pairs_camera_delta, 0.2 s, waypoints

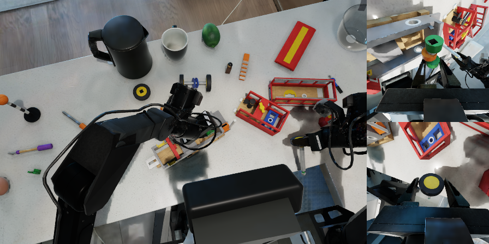R 358 52 736, -42 12 90, 86 -26 44, 60. L 79 28 726, 62 13 78, 70 -55 -46, 30. Camera 816, 0 -27 -96

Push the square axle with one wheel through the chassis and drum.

R: position x=-23 y=+22 z=-12 rotation rx=+6.4 ry=-0.7 rz=-24.5 grip=-41 | L: position x=-2 y=+5 z=+14 rotation rx=-0.5 ry=-0.1 rz=-0.4 grip=-30
